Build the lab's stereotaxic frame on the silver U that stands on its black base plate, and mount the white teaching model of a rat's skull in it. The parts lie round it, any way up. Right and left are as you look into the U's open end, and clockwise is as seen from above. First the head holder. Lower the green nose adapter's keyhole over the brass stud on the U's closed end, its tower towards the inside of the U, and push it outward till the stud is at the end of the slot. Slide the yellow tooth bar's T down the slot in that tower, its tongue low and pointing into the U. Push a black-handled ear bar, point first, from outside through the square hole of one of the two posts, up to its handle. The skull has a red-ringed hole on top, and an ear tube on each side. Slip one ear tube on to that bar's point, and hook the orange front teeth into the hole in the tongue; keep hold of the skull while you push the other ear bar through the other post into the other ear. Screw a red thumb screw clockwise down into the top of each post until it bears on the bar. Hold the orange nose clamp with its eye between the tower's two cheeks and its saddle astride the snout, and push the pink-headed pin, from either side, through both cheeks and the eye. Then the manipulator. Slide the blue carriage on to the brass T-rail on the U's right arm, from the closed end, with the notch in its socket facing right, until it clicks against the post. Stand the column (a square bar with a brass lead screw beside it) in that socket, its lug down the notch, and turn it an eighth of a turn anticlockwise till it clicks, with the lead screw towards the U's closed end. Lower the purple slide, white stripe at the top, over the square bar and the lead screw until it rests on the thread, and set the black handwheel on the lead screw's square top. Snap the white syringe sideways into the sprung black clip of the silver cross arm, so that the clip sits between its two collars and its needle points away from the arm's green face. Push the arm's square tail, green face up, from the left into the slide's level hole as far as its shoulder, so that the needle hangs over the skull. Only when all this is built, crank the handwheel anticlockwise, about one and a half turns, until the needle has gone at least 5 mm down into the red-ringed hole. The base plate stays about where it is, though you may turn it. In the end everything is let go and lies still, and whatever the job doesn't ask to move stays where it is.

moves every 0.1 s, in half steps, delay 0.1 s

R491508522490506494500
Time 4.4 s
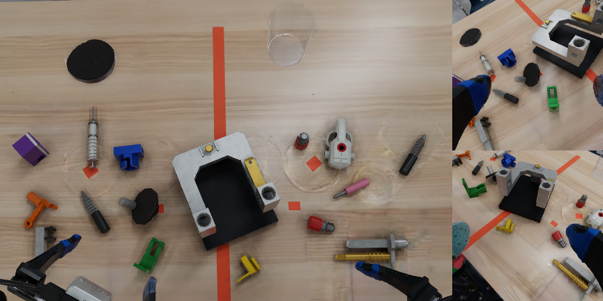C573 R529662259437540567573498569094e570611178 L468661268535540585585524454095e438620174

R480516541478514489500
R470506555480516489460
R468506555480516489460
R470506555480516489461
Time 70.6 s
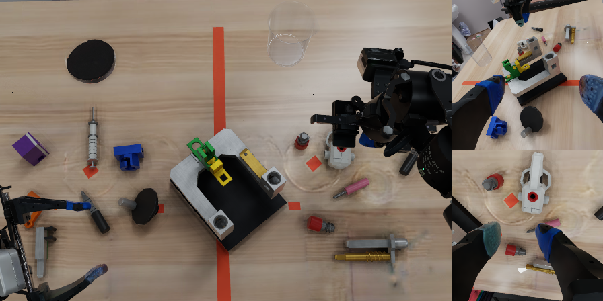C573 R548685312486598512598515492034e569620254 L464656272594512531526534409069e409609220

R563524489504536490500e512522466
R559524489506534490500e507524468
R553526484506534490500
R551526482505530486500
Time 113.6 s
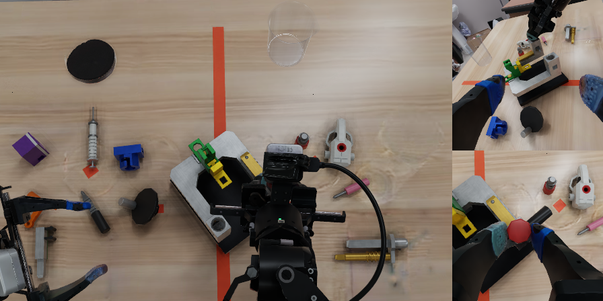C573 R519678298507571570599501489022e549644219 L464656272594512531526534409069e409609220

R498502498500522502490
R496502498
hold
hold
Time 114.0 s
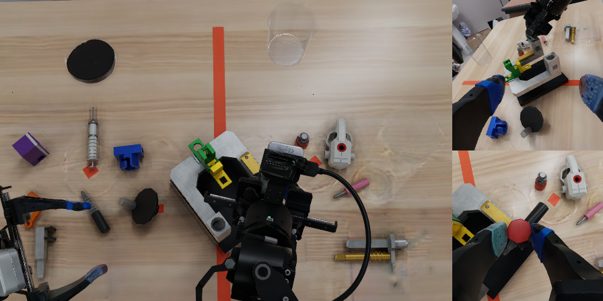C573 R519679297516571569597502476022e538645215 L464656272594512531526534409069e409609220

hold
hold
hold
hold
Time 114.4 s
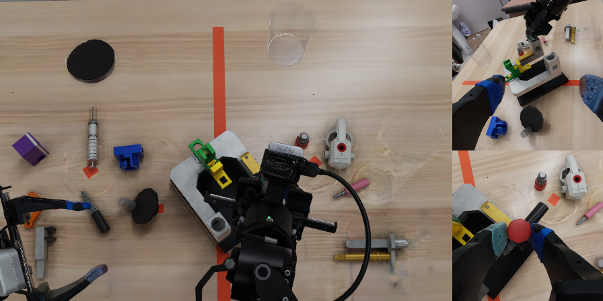C573 R519679297516571569597502475022e537645215 L464656272594512531526534409069e409609220

hold
R498500500500500500515
R500502500500500500515
R502502500500500500512
R504504496e488498491
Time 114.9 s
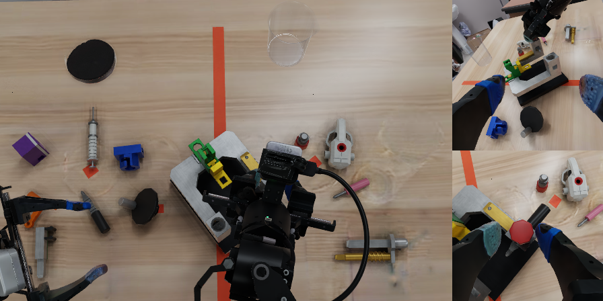C573 R519678298516570570597502476035e537645214 L464656272594512531526534409069e409609220

R502504496496488498500e500500490
R500504496492474498500
R506502498492468498500
R510500498492468494500
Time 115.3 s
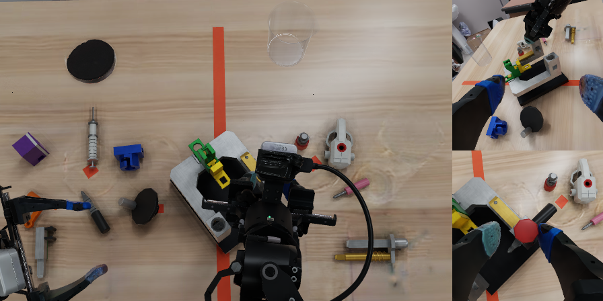C573 R517679298506572569599502489035e538645214 L464656272594512531526534409069e409609220

R512498501494468494500
R508496502494466494500
R512500501494466494500
R510498502494466494500
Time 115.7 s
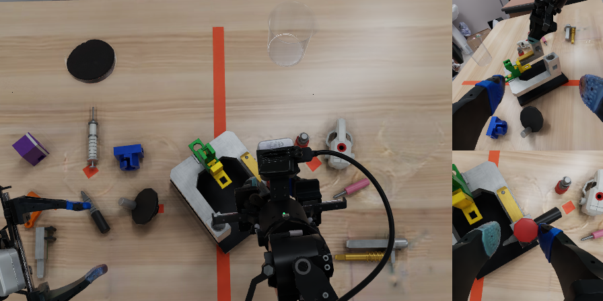C573 R516679298491576565599500514035e546645215 L464656272594512531526534409069e409609220

R512498501492466492500
R512498503494466494500
R512498503494466494500
R512500503494466492500
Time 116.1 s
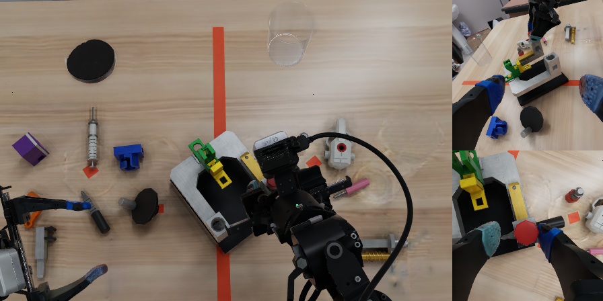C573 R515679298476579557592500539035e553644219 L464656272594512531526534409069e409609220

R510500502494466492500
R512502501492466492500
R514502501492466492500
R514502501492466492500
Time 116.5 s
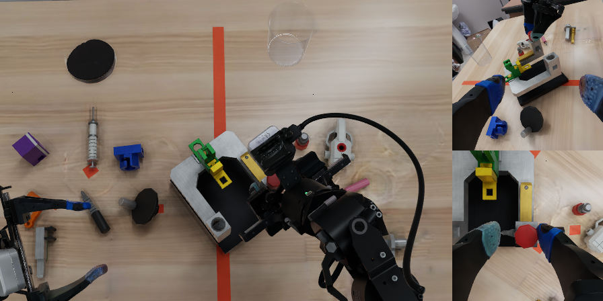C573 R513678298464581546578500562035e558642225 L464656272594512531526534409069e409609220

R516504501492468492500
R514504501494468492500
R514504501494468492500
R514504501492468492500
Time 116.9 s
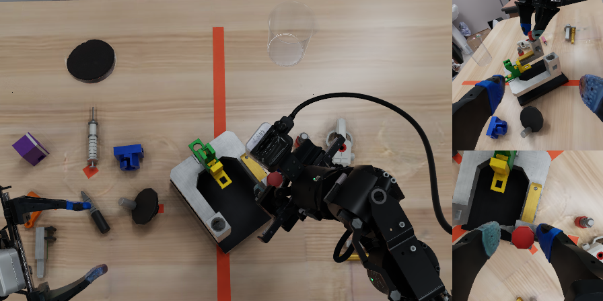C573 R513678297456584532560501580035e561639231 L464656272594512531526534409069e409609220

R518504503494484492500
R518504503498498494500e516488511
R514506501500500496464e514492505
R514504503500502494464
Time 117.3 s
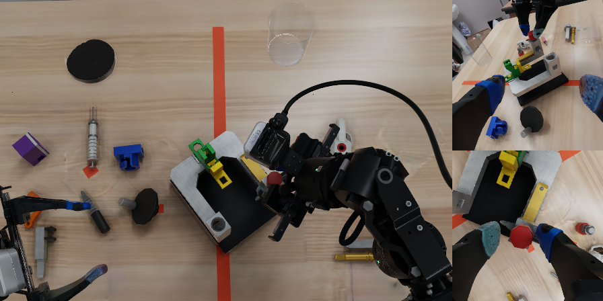C573 R513678297454585525551502586029e563637234 L464656272594512531526534409069e409609220

R512502501498502496478
R510502500500502496479
R508502500500500496479
R508502500
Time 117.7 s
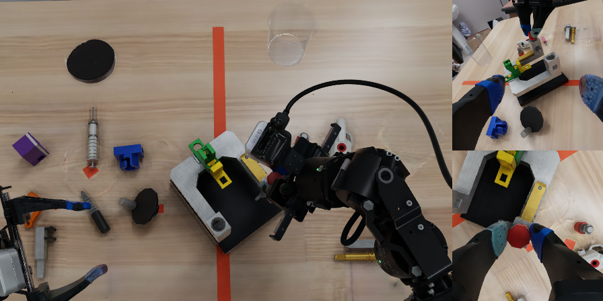C573 R513678298454585525551502586021e563637235 L464656272594512531526534409069e409609220

R508502500
R508502500
R508502500
R506502500
R506502498
R506502498
R508504498
R508504500498518498490
R508504502500534498490
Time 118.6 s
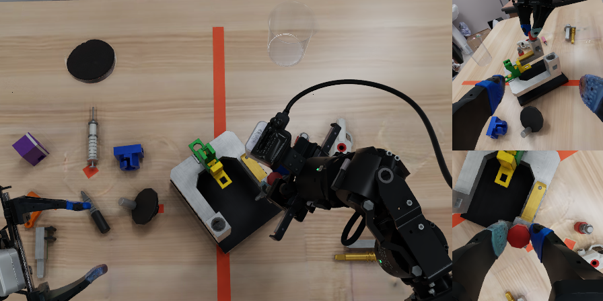C573 R513678298455585526553502585021e563637234 L464656272594512531526534409069e409609220

R508504500500540496490
R506502500500540498490
R506502502500540498490
R506504502498542498490
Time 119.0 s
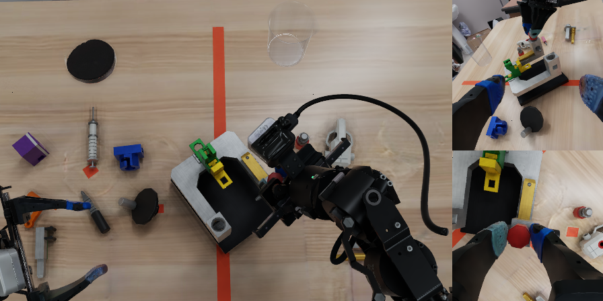C573 R515679298463585537573502568021e561640230 L464656272594512531526534409069e409609220

R504502502500542498490
R504502502500542498490
R506502502500542498490
R504502502500540500490
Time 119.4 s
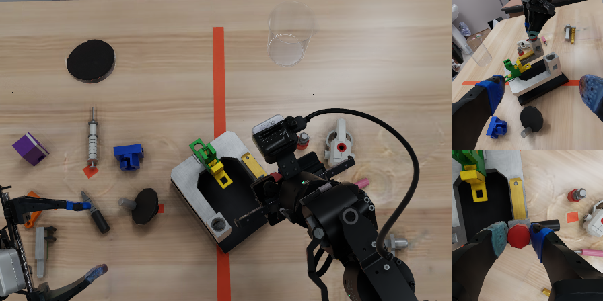C573 R516679298476586545590501544021e556642227 L464656272594512531526534409069e409609220

R506502502500540500490
R506502500502542498490
R504502500502542498490
R504502500500542498490
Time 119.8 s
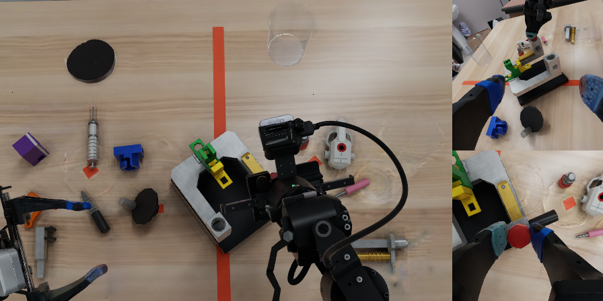C573 R517679298490586550598501517021e549644226 L464656272594512531526534409069e409609220

R506502500500542500490
R506502500500542500490
R504502500502542498490
R504502500502542498490e436502489
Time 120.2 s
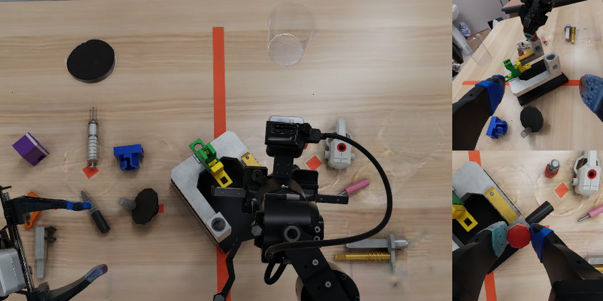C573 R519679298505586551599501488021e542645225 L464656272594512531526534409069e409609220

R502502500500524500490e450500488
R502504500500510500490
hold
hold
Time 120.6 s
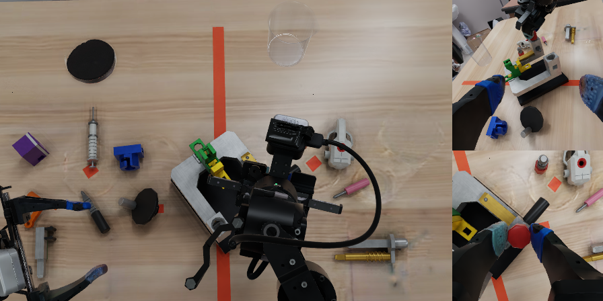C573 R519679298512586550597500475021e536645224 L464656272594512531526534409069e409609220

R502504500
R502504500
hold
hold
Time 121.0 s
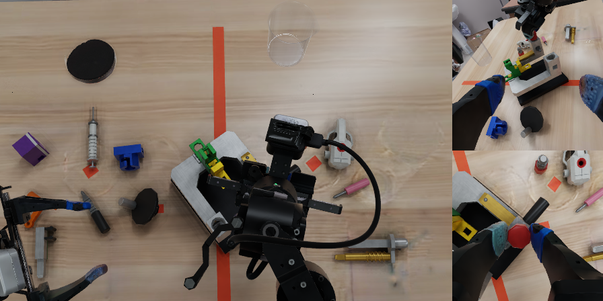C573 R519679298513586550597500475021e536645224 L464656272594512531526534409069e409609220

R500502500500500500516
R498502500500500500516
R498502500500500500512
R494498502
R492498500500482502500e502500492
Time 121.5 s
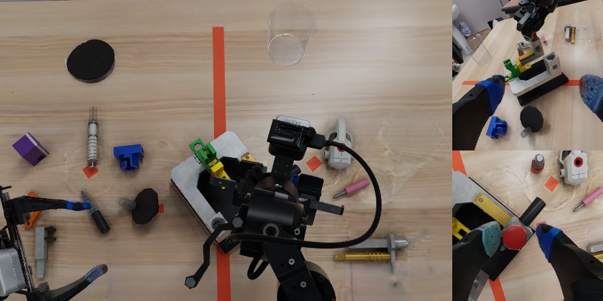C573 R520680298514586549597499474035e536645224 L464656272594512531526534409069e409609220

R492498500500468504500e518502491
R496498498500464502500
R506496500500464498500
R504498500500462500500
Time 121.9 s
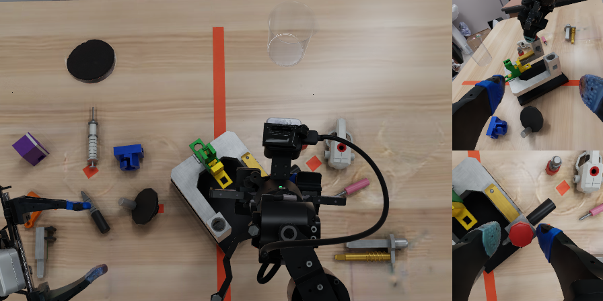C573 R518680297502587550600501496035e539645223 L464656272594512531526534409069e409609220

R504496500500462500500
R504496500500464500500e551494512
R502496500502464500500e551492514
R506494504504478498500
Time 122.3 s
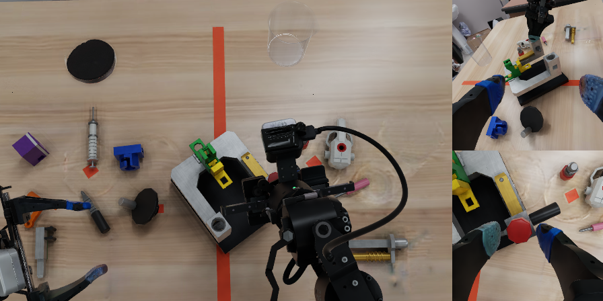C573 R518680297487587547598503521035e547645223 L464656272594512531526534409069e409609220

R502496504502492498500
R500496504502498498464
R500496504502498500464
R502496502502498498478
